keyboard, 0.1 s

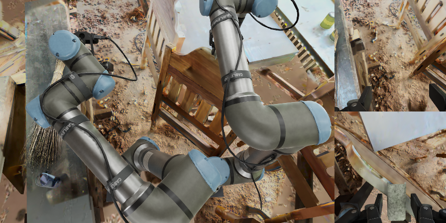R 234 658 654, -14 98 -17, 99 14 -4, 49. L -275 660 550, -3 88 48, 100 2 2, 88. Camera 870, 1 88 48, 100 -2 0

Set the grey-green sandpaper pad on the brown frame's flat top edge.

R> z2
